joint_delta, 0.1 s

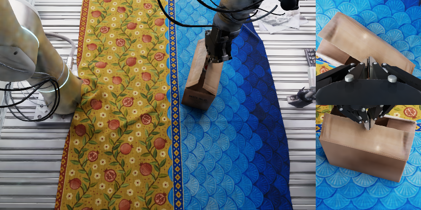R joints 5 -13 13 113 -3 33 3, 529 50 185, 0 0 -100, 31 -95 0, 1. Camera 350 -368 826, 0 37 -93, 100 0 0

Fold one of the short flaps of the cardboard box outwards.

R503527511536505507509499
